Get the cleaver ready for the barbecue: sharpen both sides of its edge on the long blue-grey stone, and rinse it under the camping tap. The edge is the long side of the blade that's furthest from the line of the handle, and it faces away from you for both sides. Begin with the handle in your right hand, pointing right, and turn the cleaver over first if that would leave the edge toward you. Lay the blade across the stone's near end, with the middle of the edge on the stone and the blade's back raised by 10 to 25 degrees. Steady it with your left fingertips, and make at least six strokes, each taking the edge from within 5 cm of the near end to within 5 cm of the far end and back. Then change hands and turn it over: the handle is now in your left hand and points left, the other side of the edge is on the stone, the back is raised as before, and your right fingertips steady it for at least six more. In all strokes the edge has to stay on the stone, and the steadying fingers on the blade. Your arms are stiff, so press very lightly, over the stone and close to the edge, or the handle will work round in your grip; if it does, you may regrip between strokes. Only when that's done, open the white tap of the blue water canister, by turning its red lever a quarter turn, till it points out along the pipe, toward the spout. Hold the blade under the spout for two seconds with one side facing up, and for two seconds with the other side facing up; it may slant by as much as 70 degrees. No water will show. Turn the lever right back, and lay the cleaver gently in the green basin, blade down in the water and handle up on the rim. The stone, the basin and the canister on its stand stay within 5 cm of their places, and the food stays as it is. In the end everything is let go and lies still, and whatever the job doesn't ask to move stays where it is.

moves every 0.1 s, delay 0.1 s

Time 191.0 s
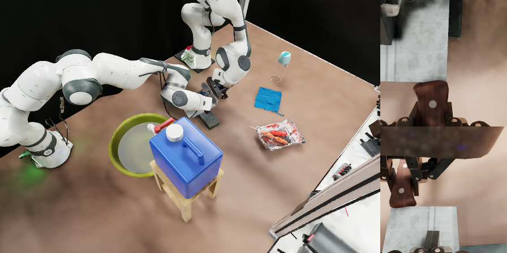C556 R529739450541574553549531419001e403636396 L539740471472591531450458576028e527590524

R517506480500497500500 L520502476
R517506480500497500500 L521502476
R517506481500497500500 L520502477
R516506482500497500500 L520502478
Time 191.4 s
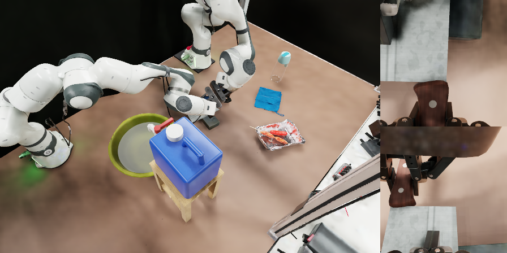C556 R533739443541574553550531419001e405638393 L543740464472591531450458576028e526592518

R514506486500497500500 L516502483
R512506490500497500500 L513502487
R508506496500497500500 L508502494
R504506501 L505502500
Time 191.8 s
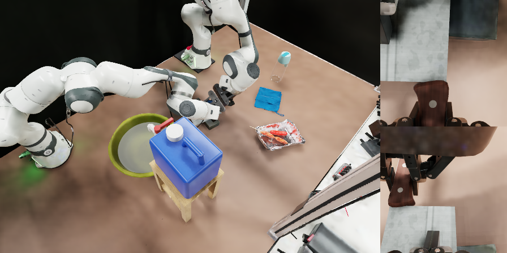C556 R537740438541574554550531419001e406640391 L547740459472591532450458576028e526595514

R501506505499497500500 L502501505
R498506507499497500500 L500501508
R496506510499497500500 L497500513
R494506513499497500500 L494500517
R492504517499497500500 L492500522
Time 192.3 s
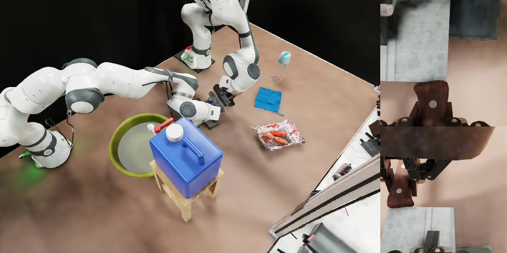C556 R537740438541574554550531419001e406641391 L547741459472590532450458576028e526595514

R490503520 L489498524
R487502521 L487497526
R486501522 L486496527
R484500522 L485495528
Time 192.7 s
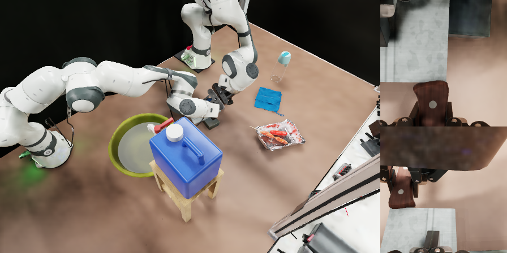C556 R536740442540574554551531420001e406641393 L545742464471590533450456575028e526594515

R482499522 L484494528
R480499522 L484494528
R479499521 L484493528
R478499521 L485493528
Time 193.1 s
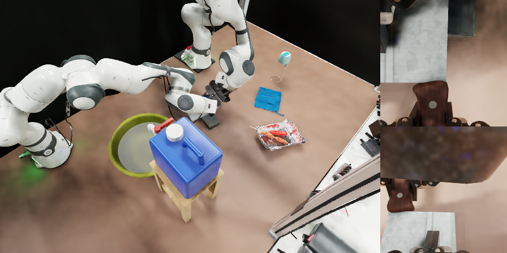C556 R533740448540574554552530420001e405640395 L541742469470589533450456575028e526592519

R478499521 L485493528
R477499520 L485494528
R477499520 L485494528
R477499520 L485494528
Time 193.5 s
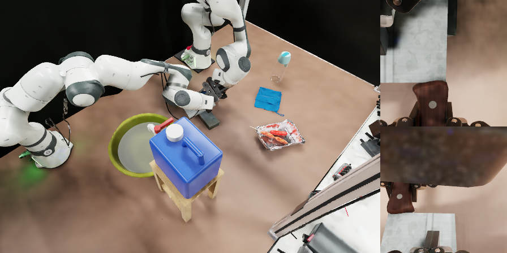C556 R530740454540574554552530420001e404638397 L537742475470589533450456574028e527590524

R477499520 L485494528
R477499519 L486494528
R478499518 L486494527
R481499513 L489495522
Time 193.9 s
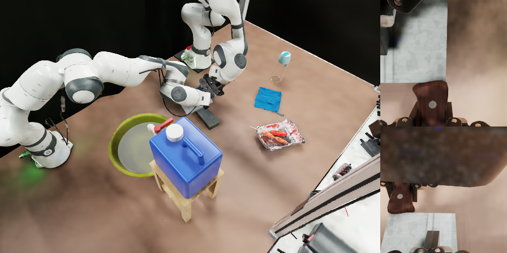C556 R526740460540574554552530420001e403637400 L533742481470589533450455574028e527588529

R483499511 L490495519
R484499509 L492496516
R485499508 L492496515
R486499508 L493496514
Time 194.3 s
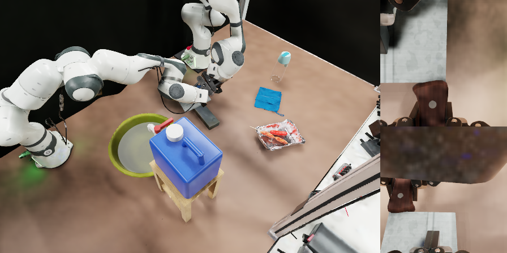C556 R523740464540574554553530420001e402636401 L531741485470589533450455574028e527587532

R486499508 L493497513
R487499508 L493497513
R487499509 L493498512
R488499507 L494497511
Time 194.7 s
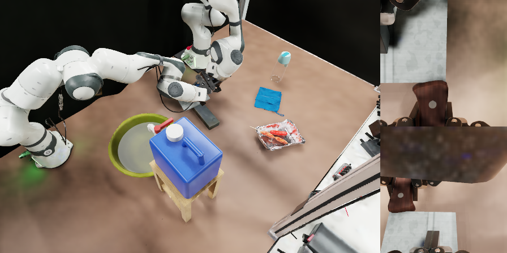C556 R522740466540574554553530420001e401636402 L530742487470589533450456574028e528586534

R489499505 L495497509
R490499503 L496497507
R490499502 L497497506
R491499501 L497497505
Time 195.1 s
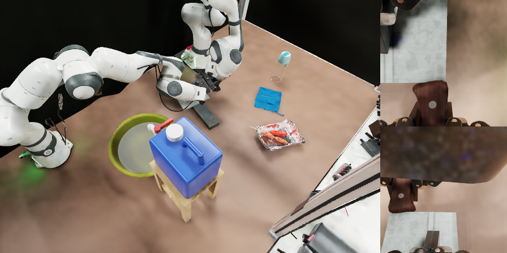C556 R521740468540574554552531420001e401635403 L529742489470589533450455574028e528586535

R493499500 L498497505
R495500499 L499497504
R497500498 L500498503
R500501498 L500498502
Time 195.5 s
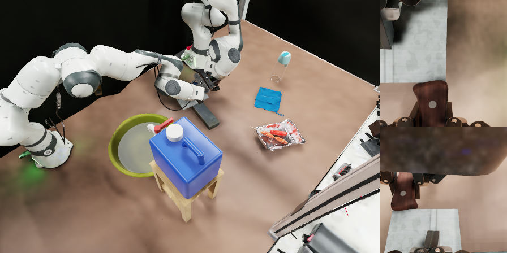C556 R519739468540574554551531420001e400634404 L528741489471590533450456575028e528586537

R501501498
R502501498
R502501498
R502501499
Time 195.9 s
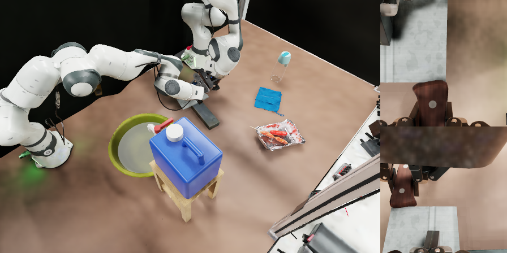C556 R519739468540574554551531420001e400633404 L528741490471590533449457575028e528585538

R502501500
hold
hold
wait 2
R502501500 L502500499501500501490
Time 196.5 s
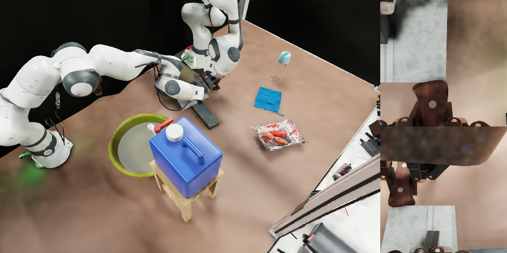C556 R519740468540575554552530420001e400633404 L528741490471590533449457575028e528585538

R503502500 L502500498502501502490
R505503497 L505500494
R507504495 L508500489
R510504489 L511501483
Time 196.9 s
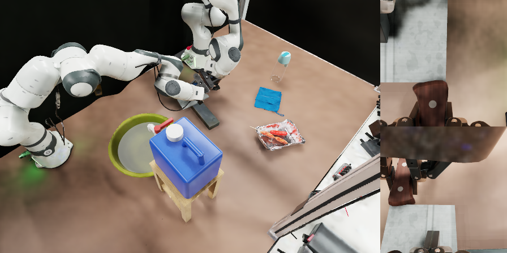C556 R519739467539574554552531420001e400633403 L529740490471590533450456575028e528585538

R513505485 L514502477
R515505480 L517503472
R517505478 L519504468
R519505478 L519505467
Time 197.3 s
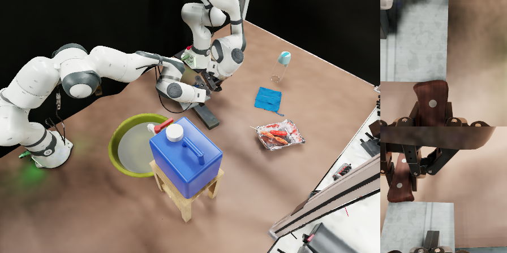C556 R521739463539574554552531420001e401633402 L532739486471590533451456575028e528586535

R520506478 L518506467
R520506479 L517507468
R521506480 L517507468
R521506480 L517507469
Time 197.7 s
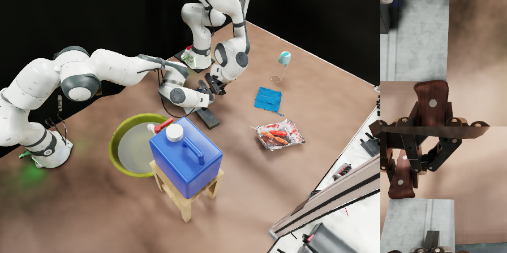C556 R525739455539574555551532420001e402634399 L537739478471590533451456575028e527588529

R522506480 L517507468
R522506479 L516508468
R522507479 L516508468
R522507479 L515509468
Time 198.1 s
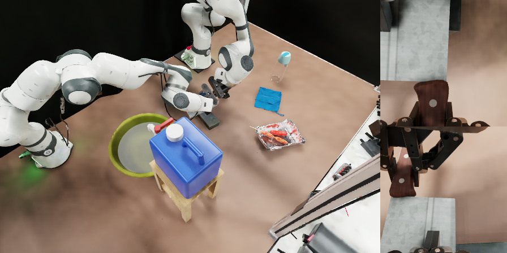C556 R529739449539574555551532420001e403636396 L541739472472590534451456575028e527590524

R522507479 L515509468
R522507480 L514509469
R522507480 L514510469
R520508484 L510510474
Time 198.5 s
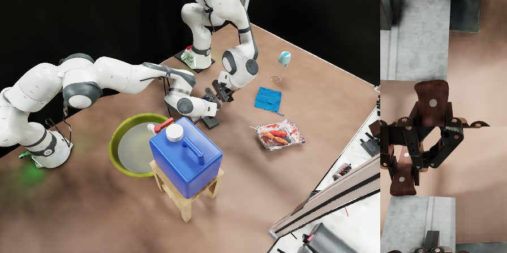C556 R533739442539574555552532421001e405638393 L546738465472590534451456575028e527592518

R518508487 L507510479
R513508494 L502511486
R510508498 L498510492
R506508502 L494510497
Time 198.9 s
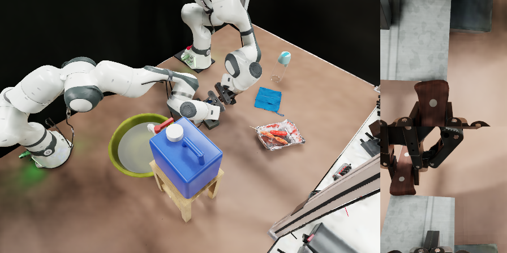C556 R536739438539574555552532421001e406640392 L549738461472590534451456575028e527594515

R504508504 L492509500
R502508507 L490509504
R500508510 L487508509
R498507514 L484508513
R496505517 L482506515
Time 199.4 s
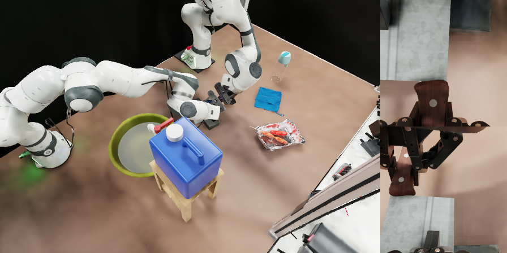C556 R535739439539574556552532421001e406640392 L548739462471589535451455575028e527594515

R493504519 L480505517
R491503521 L479503518
R489502521 L477502519
R487501522499503500500 L477501520
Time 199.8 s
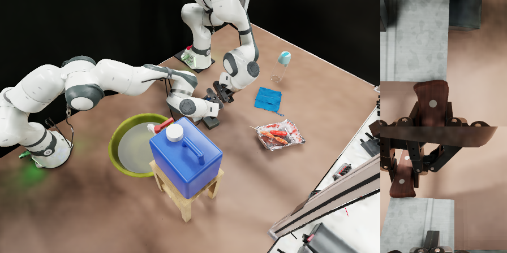C556 R534740444538574556554532422001e406640394 L545740467470589535451454574028e527593517

R486501522499503500500 L477501520
R485501521499503501500 L478500520
R484500521499504501500 L479500519
R484500521499504501500 L480499519
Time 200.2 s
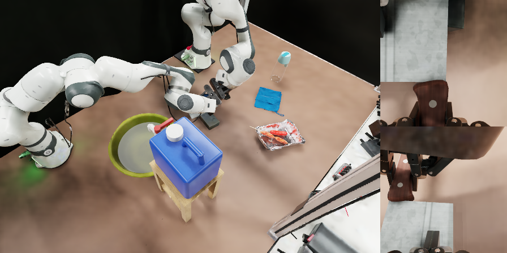C556 R531740450538574556555531422001e405639396 L541740473470588535451454574028e527591521

R483500520499504501500 L480499519
R483500520500504501500 L481499519
R483500520500504501500 L481499519
R483500520500504500500 L481499519
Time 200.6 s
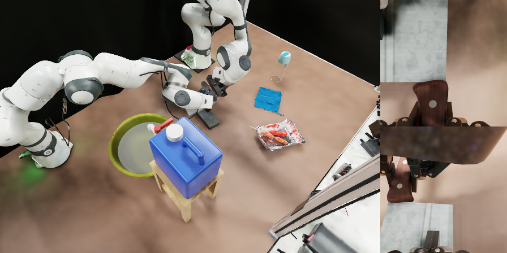C556 R527740456537574556555531422001e403637399 L537740479469588536451453574028e527589526

R483499519499504500500 L481499518
R483499519499504500500 L482499518
R486499514499503500500 L485498513
R487499512499503500500 L487499510
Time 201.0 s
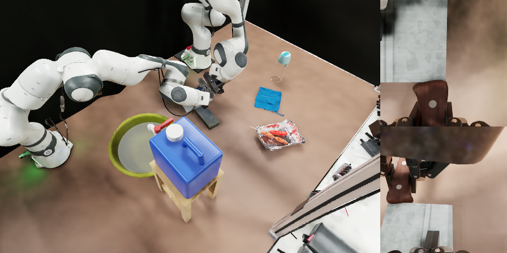C556 R524740461538574556554532422001e402636401 L534740485469588536451453574028e528587531

R489499510499503500500 L488500508
R490499509499503500500 L489500506
R491499509499503500500 L490500505
R492499509499504500500 L490501505
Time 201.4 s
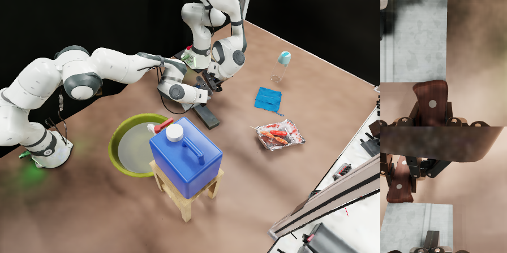C556 R522740464538574556554531422001e401635402 L532740488469588535451453574028e528586534

R492499509499504500500 L491501505
R492499510500504500500 L490501505
R492499509500504501500 L491501503
R494499506500504501500 L492501501
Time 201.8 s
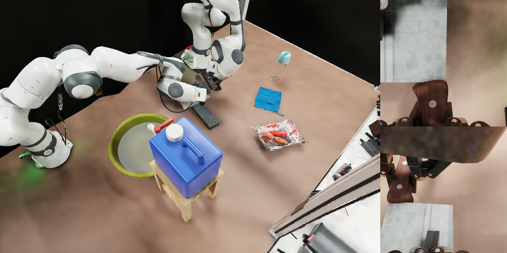C556 R521740467538574556554531422001e401635403 L530741490469588535451453574028e528586535

R495499504500504501500 L494500499
R496499503500504501500 L495500497
R496499503500504501500 L495500497
R496499503499504501500 L495500497
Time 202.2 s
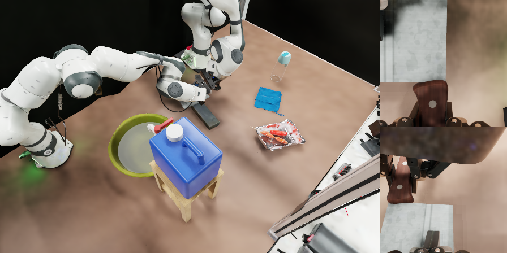C556 R520740467538574556554531422001e401635403 L530741491469588535451453574028e528586536

R496499503 L495500497
R496499502 L496500497
R498499501 L498500497
L500500497
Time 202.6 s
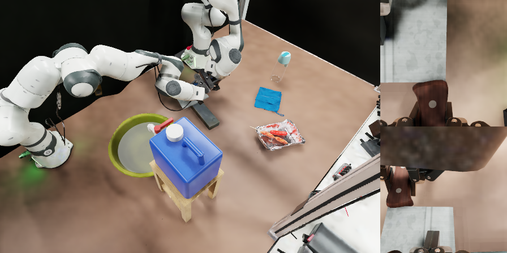C556 R519740468539574554551531420001e400634404 L529741490470589535451454574028e528586536

L501500498
L501500498
L501500498
L501500498
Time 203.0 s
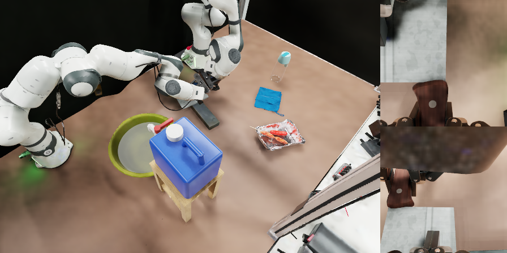C556 R519740468539575554551531420001e400634404 L528741490470589535451455575028e528586536

L501500498
hold
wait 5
R501501500 L502500499
R502502499 L503500498
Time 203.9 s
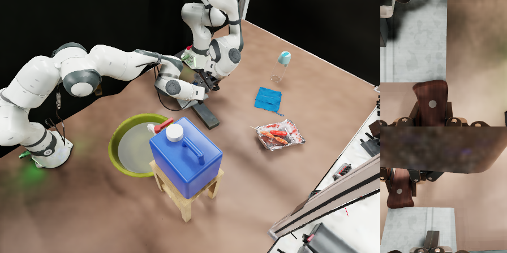C556 R519740468539575553551531420001e400634404 L528741490470589534451455575028e528586536

R503503497 L506500494
R505504495 L508500490
R508504490 L512501484
R510504486 L514501481
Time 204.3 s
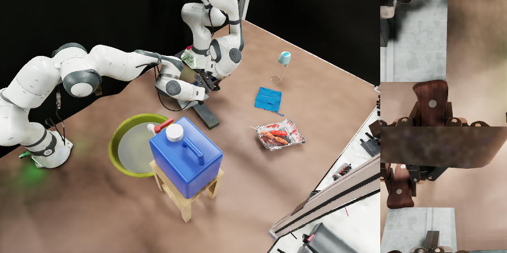C556 R520739466540575553551531419001e400634403 L529740488470590533450456575028e528586536

R512505483 L517502477
R514506480 L519503475
R500500500500500500500 L500500500500500500490
R500500500 L500500500
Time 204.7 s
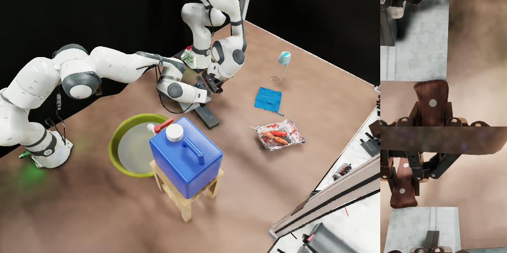C556 R522739462540575553550531419001e401633401 L532740482470590531449457575028e528586534

R498500505 L497500505
R498500504 L497500505
R498500504 L498500505
R499500503e499500502 L498500505
R500500501e500500501 L498500505
R500501500e500500500 L498500505
Re500500500 L498500505
L498500505
L498500505
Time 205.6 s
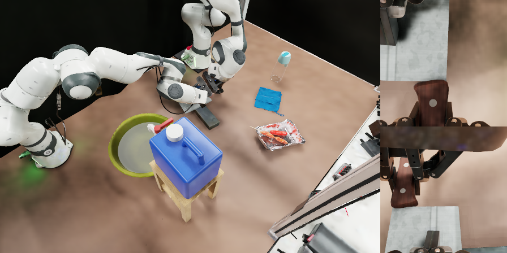C556 R522739461540575553550531419001e401633401 L533740482470590531449457574028e528586533

L498501504
L498501503
L499501502
hold
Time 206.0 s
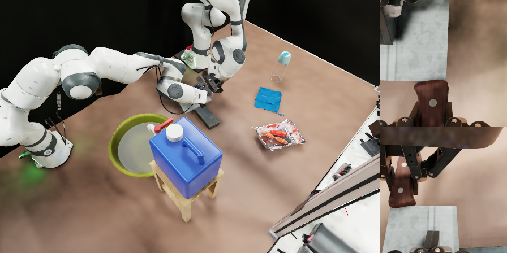C556 R522739461539575554550531419001e401633401 L532739483470590531449457574028e528586534

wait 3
R503502500 L502502500
R505503500500499499500 L503502500502500500490
R507505498 L506503498
R509507497 L508503496
R511507493 L512504491503500500490
R513506491 L515505487504500500490
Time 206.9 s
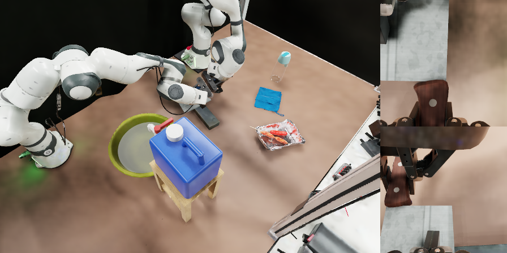C556 R522739460539575553550531419001e401634400 L532739483470590531449457575028e528586534

R515505487 L519505480504500500490
R516505485 L522505475503500500490
R518504483 L523506472
R519504482 L523506470
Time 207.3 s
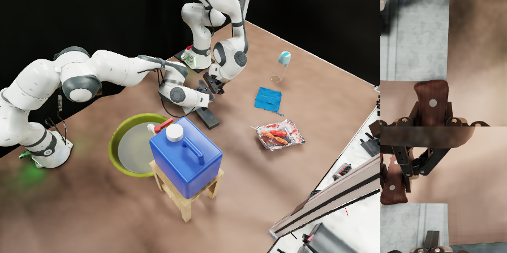C556 R525740456539575553550532419001e402634398 L534739480470590533450456574028e527587530

R520504481 L523505470
R520504482 L523505470
R520504482 L522505470
R520504482 L522505470
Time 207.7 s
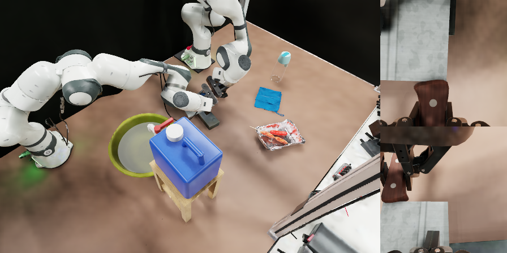C556 R528740449539575554550532419001e404636396 L539739473471590533449456574028e526589525

R521504482 L522506470
R521504482 L522506470
R521504483 L521506471
R520505484 L520506471
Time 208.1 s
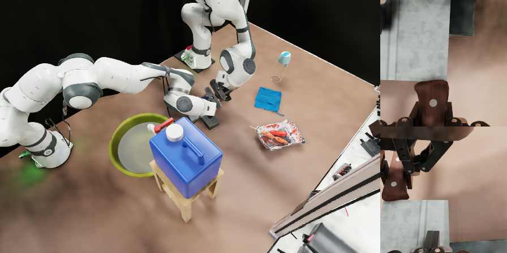C556 R532740443539575554550532419001e405638393 L543739467471590533449456574028e526592520

R518505488 L517506476
R516505491 L514507480
R513505497 L509507487
R510505501 L506507493
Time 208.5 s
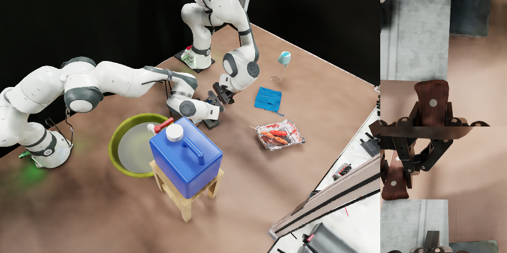C556 R535740438539575554550532419001e406640391 L546739462471590534449456574028e526594516

R506505505 L502506497
R504505507 L500505500
R502505509 L498505505
R500505512 L495504509
R498503516 L493504513
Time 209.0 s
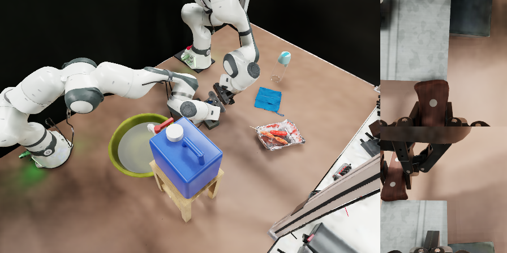C556 R536740438539575554550532420001e406640391 L546739462471590534449456574028e526594515

R496502519 L491503515
R493501521 L489502517
R492500521 L488500518
R490499521 L487500518
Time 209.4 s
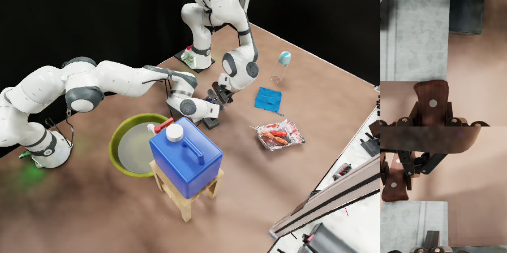C556 R534740442538575555552532420001e406640392 L544740466470589535450454573028e526593517

R489499521 L487499518
R487498521 L487498518
R486498521 L487497518
R485497520 L488497518
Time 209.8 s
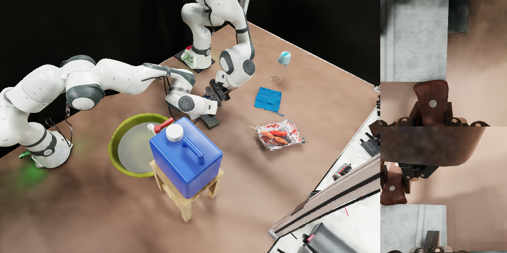C556 R532741447538575555553531421001e405640394 L541741472469588535450453573028e526591520

R485497520 L488497517
R484497519 L489497517
R484497519 L489497517
R484497519 L489496517
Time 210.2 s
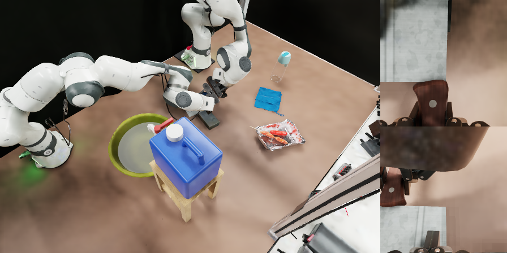C556 R529741452538575555553531421001e404638397 L537741477469588535450453573028e526589524

R484497519 L489496517
R484497518 L490496517
R483497518 L490497516
R484497518 L490497516
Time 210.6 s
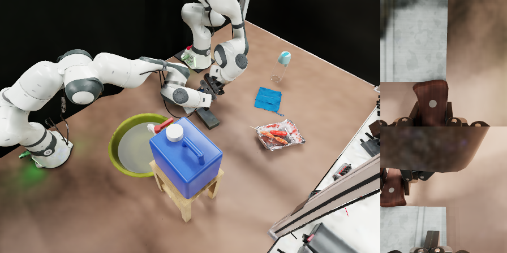C556 R526741458538575555553531421001e403637399 L534741483469588535450453573028e527588529

R484497517 L490497515
R487497512 L493497511
R488497511 L494497508
R490497510 L495498506
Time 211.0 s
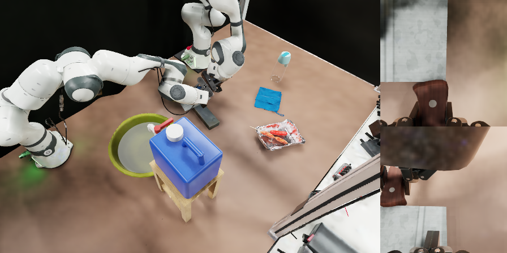C556 R523741463538575555553531421001e402636401 L531741487469588535450453573028e528586533

R491497509 L496499505
R492497509 L496499504
R492497509 L497499504
R492496509 L497499504
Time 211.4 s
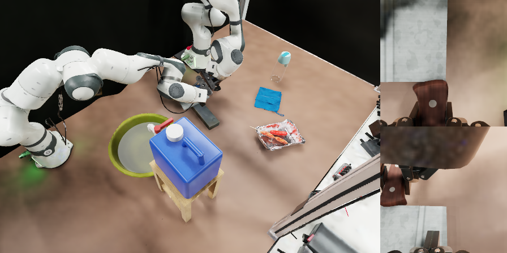C556 R521741465538575555553531421001e402635402 L529741490469588535450453573028e528586535

R492496510 L497499503
R493496508 L498499501
R494496505
R495496503501503500500 L500499497
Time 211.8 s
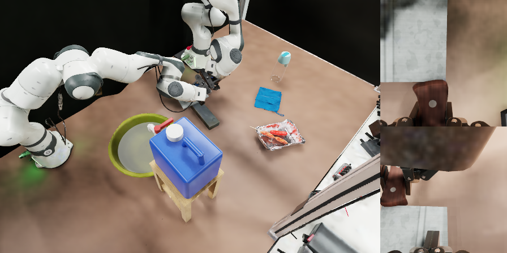C556 R520741467538575555554530421001e401635402 L528741492468588535450453573028e528586537

R495496502501503500500 L500499497
R495496502 L500499497
R495497502 L500499497
R496497502 L501499497
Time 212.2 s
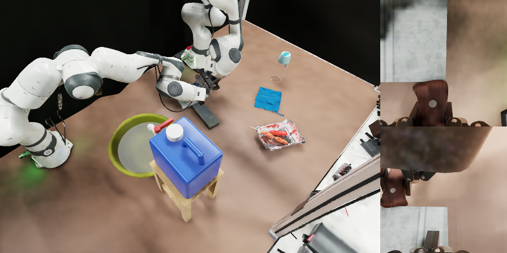C556 R520740467538574555552531421001e401635403 L528741491470589535450454573028e528585537

R497497502 L502499498
R498498502 L502500498
R499498501 L503500499
L503500499
